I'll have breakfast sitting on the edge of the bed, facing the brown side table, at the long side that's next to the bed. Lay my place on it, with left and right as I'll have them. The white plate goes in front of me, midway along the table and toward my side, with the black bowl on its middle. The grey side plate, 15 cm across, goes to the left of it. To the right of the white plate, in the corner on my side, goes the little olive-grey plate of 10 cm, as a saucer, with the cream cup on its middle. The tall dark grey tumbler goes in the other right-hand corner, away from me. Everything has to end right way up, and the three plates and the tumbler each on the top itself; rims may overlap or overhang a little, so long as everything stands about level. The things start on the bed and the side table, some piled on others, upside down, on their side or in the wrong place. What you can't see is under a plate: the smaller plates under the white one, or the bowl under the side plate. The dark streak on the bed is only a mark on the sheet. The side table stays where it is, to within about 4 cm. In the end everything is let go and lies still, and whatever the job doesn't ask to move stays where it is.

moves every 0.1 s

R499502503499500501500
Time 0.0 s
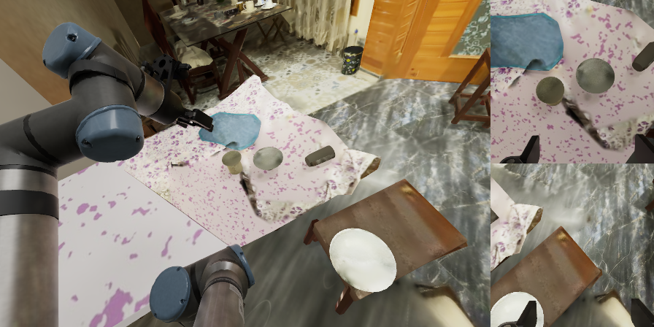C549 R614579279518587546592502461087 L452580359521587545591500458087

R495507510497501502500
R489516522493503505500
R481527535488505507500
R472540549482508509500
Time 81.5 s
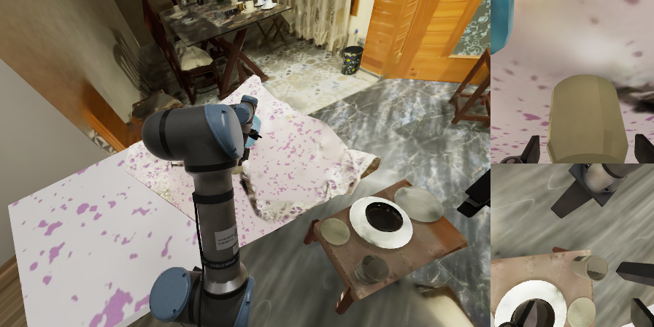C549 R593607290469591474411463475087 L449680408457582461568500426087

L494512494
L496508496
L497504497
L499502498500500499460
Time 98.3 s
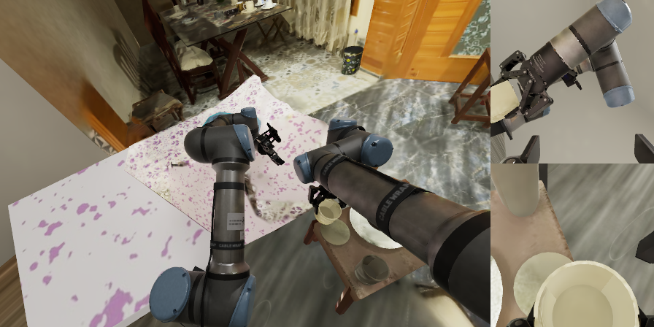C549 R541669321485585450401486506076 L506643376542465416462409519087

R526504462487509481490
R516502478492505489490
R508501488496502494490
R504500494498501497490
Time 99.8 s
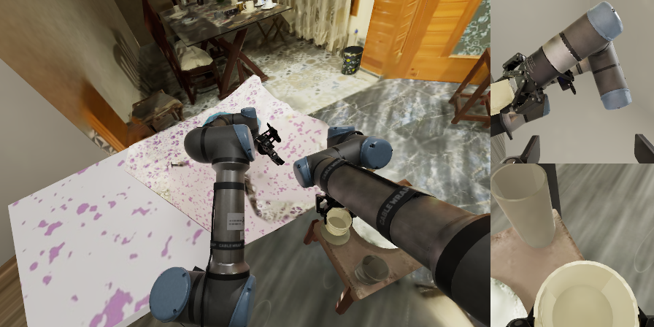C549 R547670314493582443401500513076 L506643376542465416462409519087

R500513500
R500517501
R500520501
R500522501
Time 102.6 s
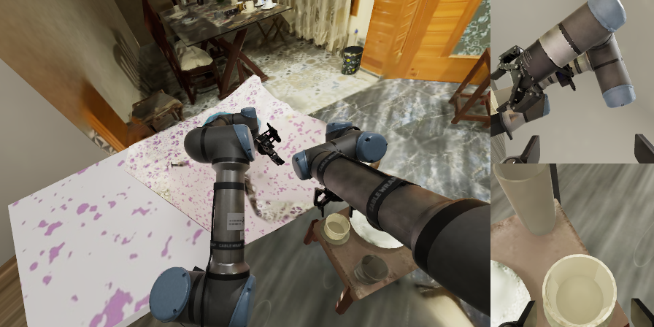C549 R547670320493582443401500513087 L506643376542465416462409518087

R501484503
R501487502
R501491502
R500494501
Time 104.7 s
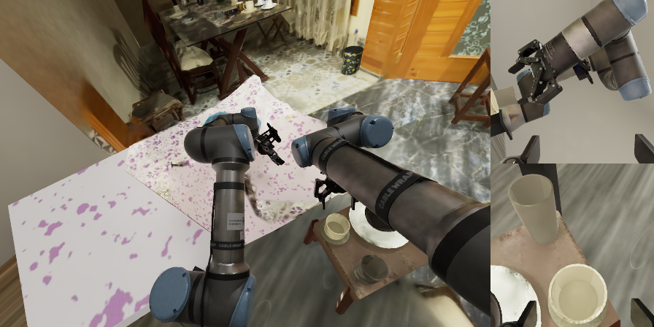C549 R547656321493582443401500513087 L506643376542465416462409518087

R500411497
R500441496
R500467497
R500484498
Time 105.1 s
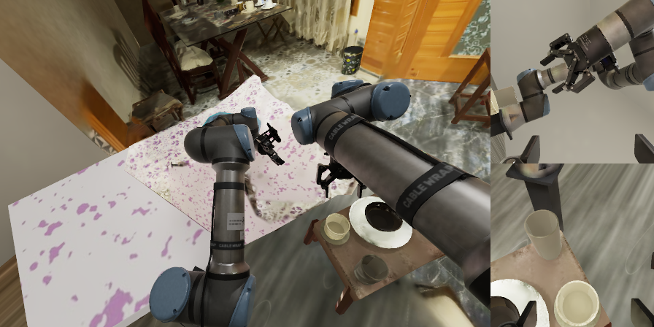C549 R547638321493582443401500513087 L506643376542465416462409518087

R500493499
R500497500
hold
hold
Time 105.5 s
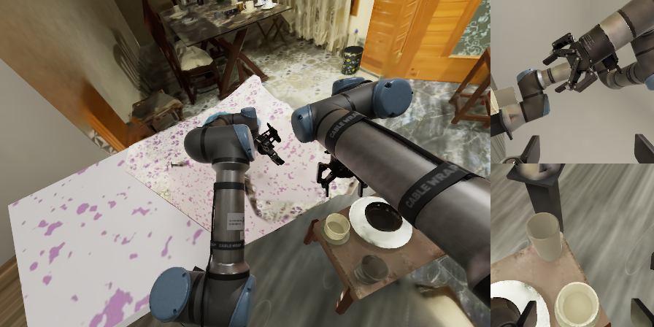C549 R547637321493582443401500513087 L506643376542465416462409518087

hold
hold
hold
hold
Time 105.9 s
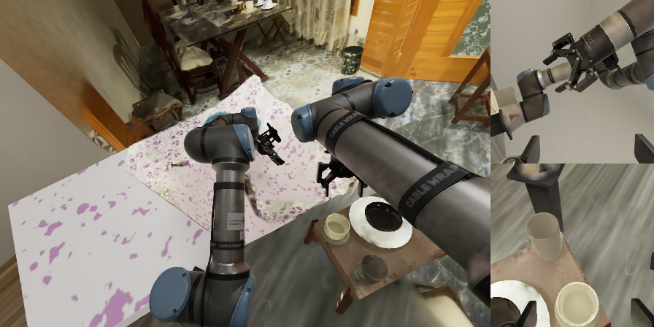C549 R547637321492582443401500513087 L506643376542465416462409518087

hold
hold
hold
hold
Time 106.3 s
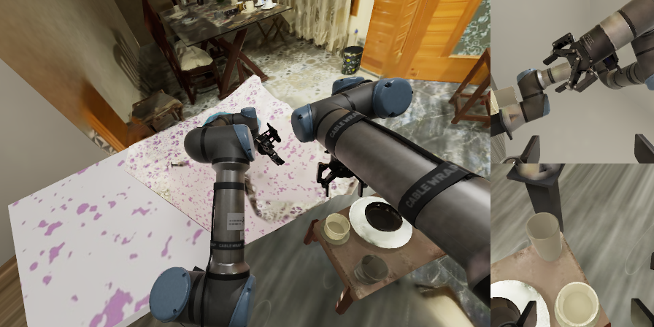C549 R547637321492582443401500513087 L506643376542465416462409518087

hold
hold
hold
hold
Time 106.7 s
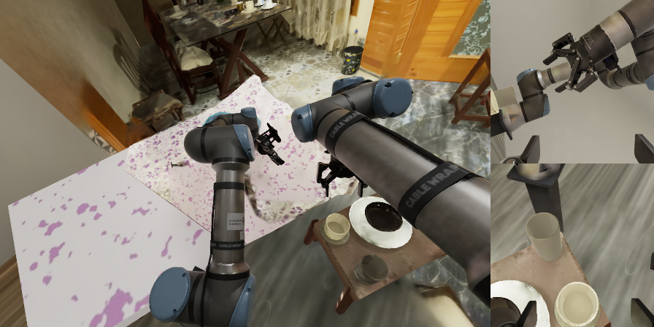C549 R547637321493582443401500513087 L506643376542465416462409518087

done
